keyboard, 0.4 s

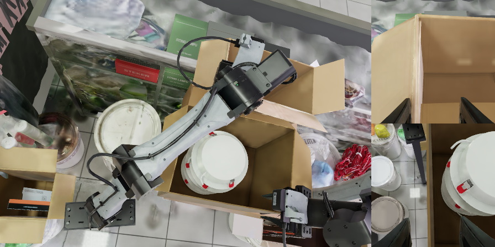R 305 605 13, -63 77 11, 15 -2 99, 45. L 224 568 348, 13 69 71, 98 0 -18, 43. Camera 892, 17 93 32, 98 -18 0

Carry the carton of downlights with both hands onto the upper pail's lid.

R> x1 L> a33 f2 s39 k3
